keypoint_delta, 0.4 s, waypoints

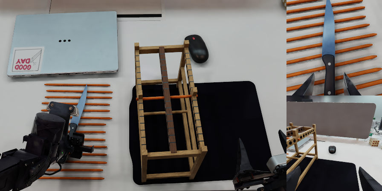R 250 647 258, -20 -3 98, 98 -3 20, 86. L -189 805 334, 12 78 61, 98 0 -19, 45. Camera 830, 0 87 49, 100 -1 0

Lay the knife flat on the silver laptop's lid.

R500500500 L500506500459498510545498494
